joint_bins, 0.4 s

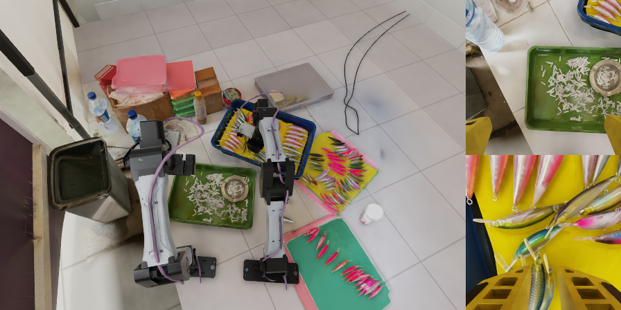R joints 7 137 130 -77 -6 -58, 482 -76 98, 9 11 -99, 91 -41 4, 23. L joints 14 76 97 -84 5 12, 267 199 308, 45 2 -89, 1 -100 -1, 94. Camera -84 -6 994, 50 2 -87, 6 -100 1

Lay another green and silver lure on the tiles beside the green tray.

128 127 118 136 128 128 58 128 128 128 128 128 128 255
